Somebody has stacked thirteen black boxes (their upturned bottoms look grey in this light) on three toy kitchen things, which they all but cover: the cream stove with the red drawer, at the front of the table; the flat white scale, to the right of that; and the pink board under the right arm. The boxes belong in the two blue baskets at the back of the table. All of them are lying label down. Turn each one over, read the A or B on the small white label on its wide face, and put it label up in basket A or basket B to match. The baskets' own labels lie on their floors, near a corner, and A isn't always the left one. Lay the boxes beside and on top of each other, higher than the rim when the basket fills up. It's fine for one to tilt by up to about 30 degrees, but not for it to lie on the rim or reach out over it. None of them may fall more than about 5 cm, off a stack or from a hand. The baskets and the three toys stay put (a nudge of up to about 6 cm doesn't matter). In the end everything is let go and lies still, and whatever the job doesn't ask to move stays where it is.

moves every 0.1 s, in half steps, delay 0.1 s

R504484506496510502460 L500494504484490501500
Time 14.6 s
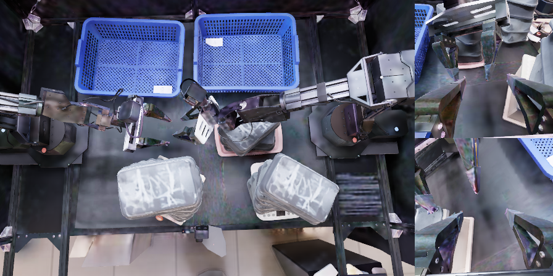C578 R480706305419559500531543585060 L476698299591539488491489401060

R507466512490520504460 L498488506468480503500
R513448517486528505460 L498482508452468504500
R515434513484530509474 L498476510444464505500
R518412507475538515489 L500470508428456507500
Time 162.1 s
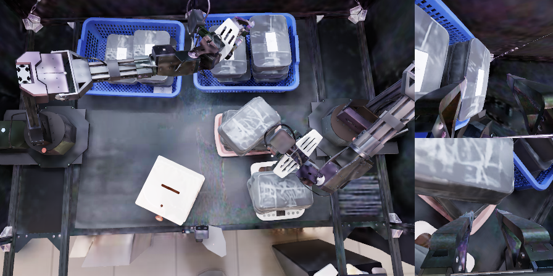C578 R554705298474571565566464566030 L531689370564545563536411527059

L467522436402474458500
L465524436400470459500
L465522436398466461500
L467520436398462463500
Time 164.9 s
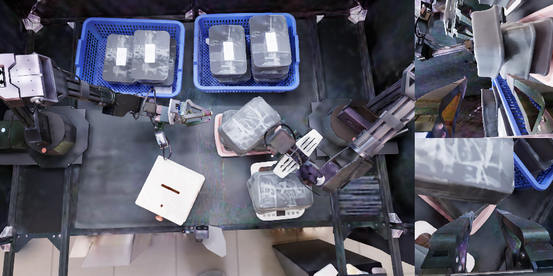C578 R554705298474571565566464566030 L506704312598505482496600504059

L502524498494500506500
L502522496494500504500
L502514498494500504500
L500508496
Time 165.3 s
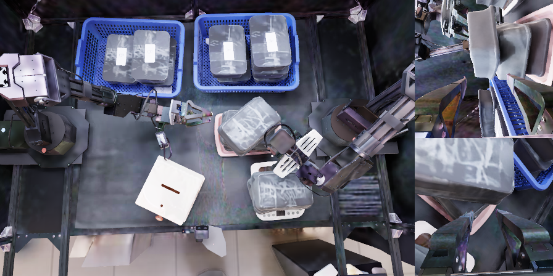C578 R554705298474571565566464566030 L506706312598506481495600503059

L500504496
hold
hold
hold
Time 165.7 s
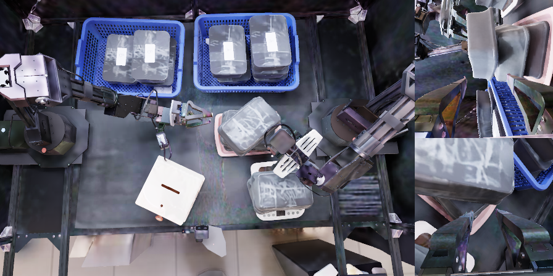C578 R554705298474571565566464566031 L506707311598506481494600502059

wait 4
L512498497
L524496495
L538496490
L545496488
L540496490
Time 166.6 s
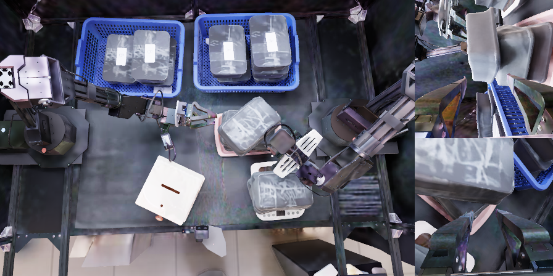C578 R554705298474571565566464566031 L511707310598507481493600502059

L532496493
R494504510 L518496497
R487508519500504500500 L508496500
R481510531502500500500 L504494502
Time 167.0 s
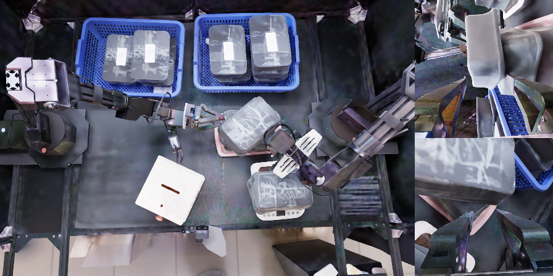C578 R553705298474571565566464566031 L515707309598507481493600502059

R480512537502494500500 L502496502
R482510539502482500500 L502496502
R484504541500472500500 L502494500
R482500539500468502500 L502496502
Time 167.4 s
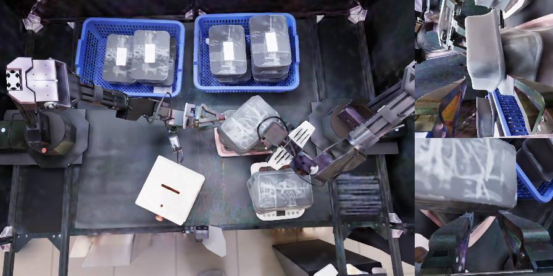C578 R550707304470571564561463570031 L515707309598507481493600502059

R482500541500468502500 L502496502
R482502537500470502500
R480502535500470502500
R481502531500472500500
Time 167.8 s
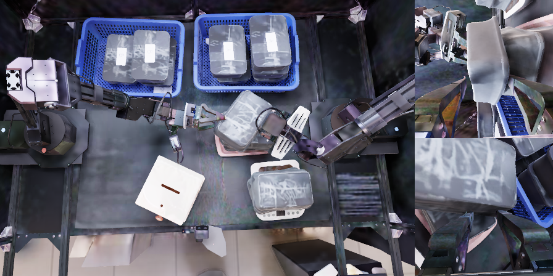C578 R546706311458571556546463581031 L516706309598507481493600502059

R479502527500474500500
R479502523500478502500
R481500521500482502500
R485502515500484500500
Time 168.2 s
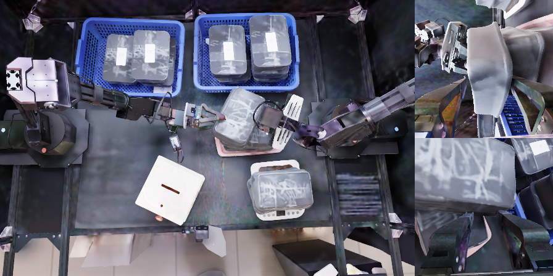C578 R543706316449571550533463587031 L516706309598507481493600502059

R487502513498486500500
R494504508498490500500
R498502504
hold
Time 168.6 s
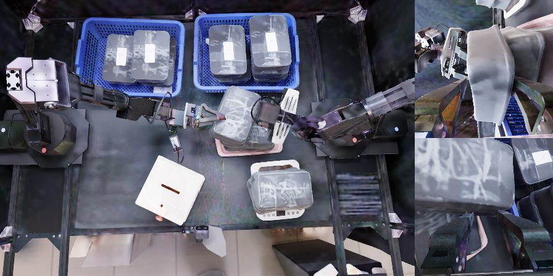C578 R541706318446571546527464589031 L516706309598507481493600502059

hold
R500504498 L500500500502500500460
R502504498 L498502500502500500460
L498500500500498500460
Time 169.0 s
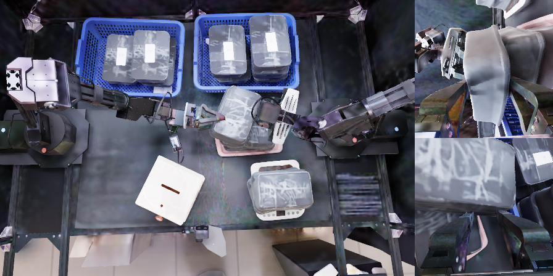C578 R541706318445571545527464589031 L516706309598507481493600502048

L500498500500500498460
L498500500502500500460
hold
hold
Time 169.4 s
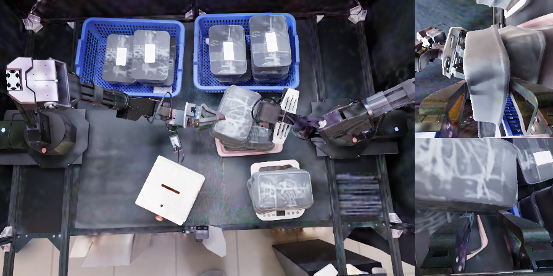C578 R541706318446571545527464589031 L516706309598506482494600502048

hold
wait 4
R506498498 L490484500
R512494497 L478474503
R520490491 L459450512508502502490
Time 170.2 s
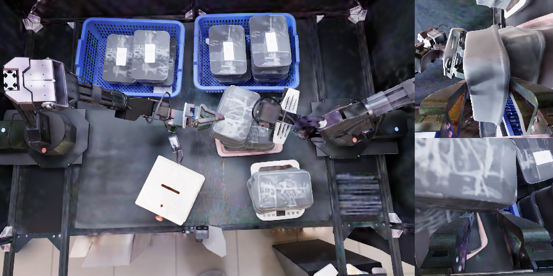C578 R541706318446571545527464589031 L515705309598507481494600503048

R527486485 L445434522518502507490
R531482483500502502500 L444432540552508504490
R533476485500506504500 L446444546582516504490
R518460495493520512500 L456460548600520500490
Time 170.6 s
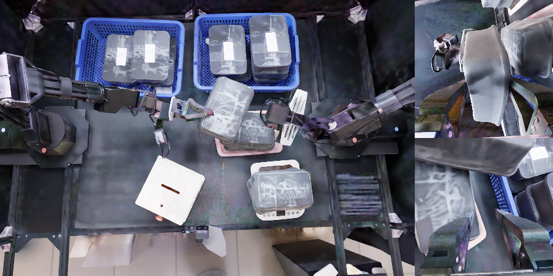C578 R546703316445570546528464589031 L506692311597512478494597525048

R504442504491532520500 L462470544604522497490
R490426510489542530500 L472476541604522495490
R482416507486544535500 L478474543604522493490
R478414507488542536500 L484474543605524491490
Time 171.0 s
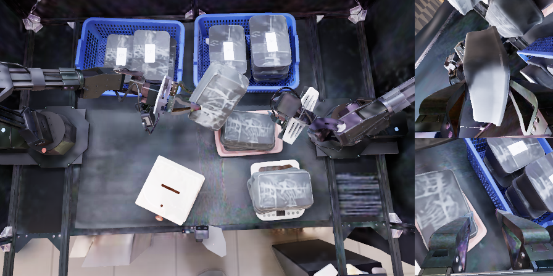C578 R548694318448567553550474582031 L498686317594524476504562579048

R480418509488542536500 L486472545603524491490
R480424507490536534500 L488472546603524491490
R480430505491532532500 L488468546603526489490
R482438505493526528500 L490468546603528489490
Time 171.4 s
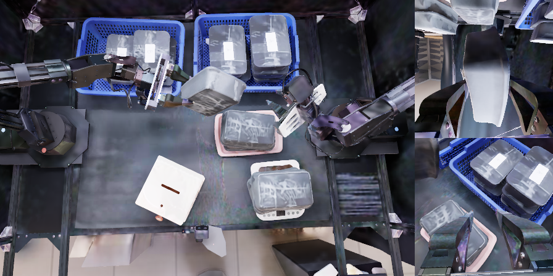C578 R546682320449560562574493567031 L495681322592533479522501597048

R484446503495524524500 L490466548603530489490
R486454503495520520500 L490466546603532491490
R486460501497516518500 L490460546603534489490
R488468499497512514500 L490460540597534490490
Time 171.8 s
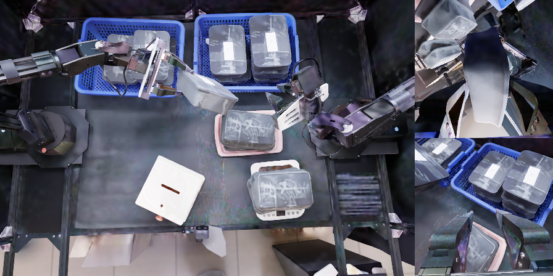C578 R544674322451557567583506556031 L492676327591538482539442572048

R488472499499508512500 L490462540591532490490
R490480498500504508500 L496468534574528491490
R492486496 L499472530560522495490
R492488496 L499476526546518496490
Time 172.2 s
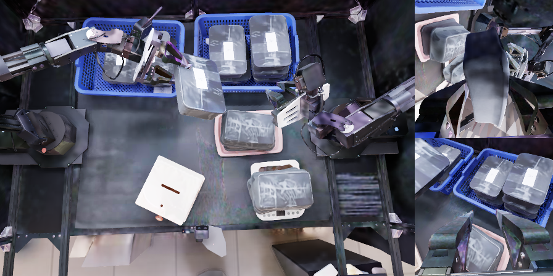C578 R543671322452555568585510552031 L489670330589542484544414525048

R492490496 L499480526540514496490
R492490496 L503488522526508497490
R492490496 L505490520514502497490
R494494498 L507494518506498498490
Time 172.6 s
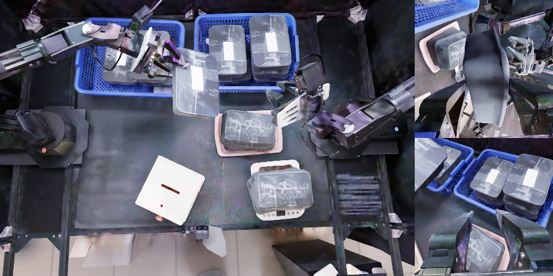C578 R543670322451554568585511552031 L488668331589543484544411504048

R496498496 L507492518
L507494518
L507492518
L505498516
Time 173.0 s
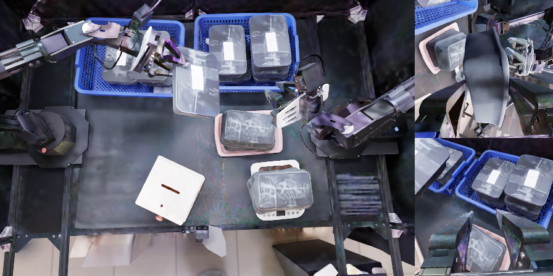C578 R542670322451554568585512552031 L488667332589543484544410502048

L504502510
L502504504
hold
hold
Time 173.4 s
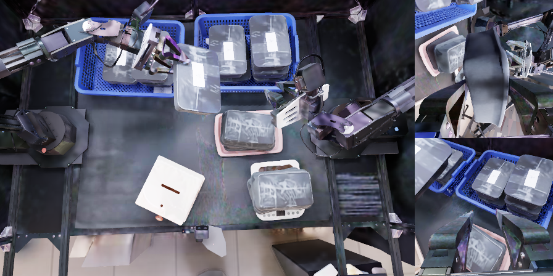C578 R542670322451554568585512552031 L489667334589543486544410502048

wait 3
R502506498496500500524 L509504516
R504514496490500500524 L517508533498500502490
R508524492484500501513 L529516565494500504490
R514530493480500501500 L538524590494500506490
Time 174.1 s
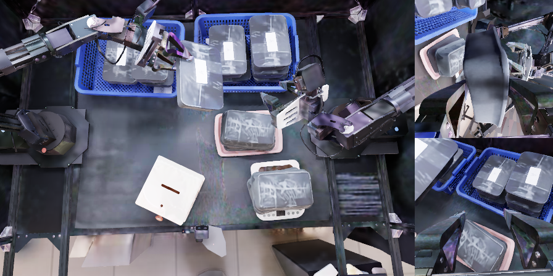C578 R542671321450556566585514552054 L491668338589544485544410502048

R520544491474502499500 L547526612494502506490
R525552489470502499500 L553530622496502506490
R529564485462504500500 L554532625498504502490
R531570481458506500500 L554532627502504500490
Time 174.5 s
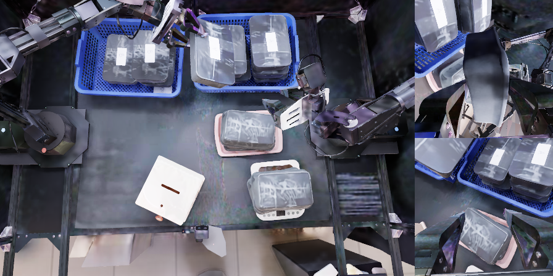C578 R545677318449566556584524549054 L500674358587547483548412504048

R533576477454510500500 L551534610504506498490
R533578475452512500500 L546534594504506496490
R535578474450514500500 L536544554504504496490
R533576473450516500500 L525550523
